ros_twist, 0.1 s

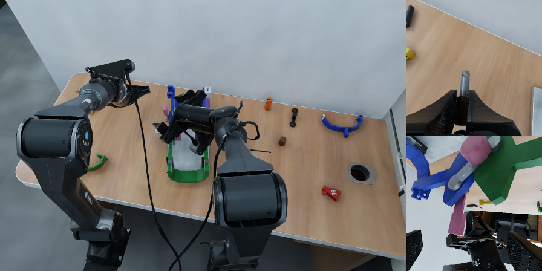R 312 70 164, 43 72 -55, -90 40 -18, 90. L 390 231 102, 55 16 -82, 41 -91 10, 13. Camera -178 -117 807, 56 11 -82, 20 -98 1

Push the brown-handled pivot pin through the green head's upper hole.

right_twist: {linear: {x: 0.000, y: 0.000, z: 0.000}, angular: {x: 0.00, y: 0.00, z: 0.00}}
right_gripper: {position: 0.091}
left_twist: {linear: {x: -0.086, y: 0.035, z: -0.094}, angular: {x: 0.14, y: -0.16, z: -0.03}}
left_gripper: {position: 0.000}
